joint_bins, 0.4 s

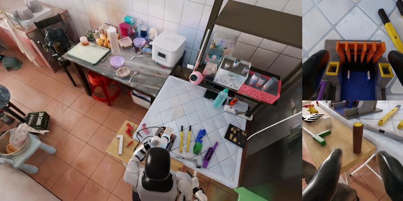R joints 39 -7 -22 5 24 -37 71, 78 -194 44, 83 50 -26, 51 -86 -2, 44. L joints -61 8 -34 -1 -87 61 76, 327 -68 120, 68 -27 -68, -40 -92 -3, 82. Camera -139 36 1199, 57 3 -82, 8 -100 2

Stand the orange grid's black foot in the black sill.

128 128 128 128 128 128 128 132 171 154 85 91 216 66 74 255
